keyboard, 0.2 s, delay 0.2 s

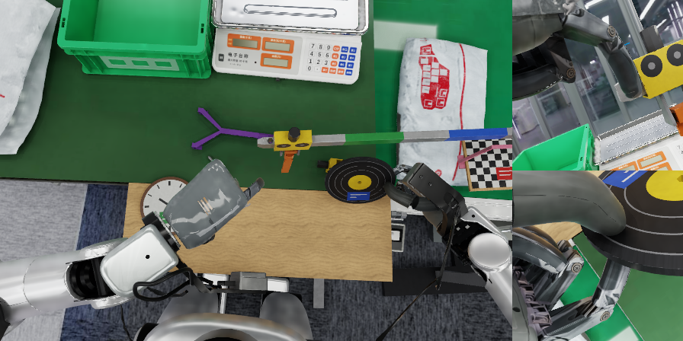R 251 781 141, -92 39 -1, 20 49 85, 3, tips 60 147 90, 64 134 128, 26 100 80, 22 99 84, 8 124 87. L -23 627 91, 33 79 52, -67 58 -47, 67, tips 47 -114 134, 25 -157 151, -11 -109 87, -17 -112 85, -26 -133 88. Camera 908, 0 98 20, 100 0 0

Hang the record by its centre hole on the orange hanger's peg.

R> a11 r11 w13 i8 e1 l2 x3 L> s1 z3
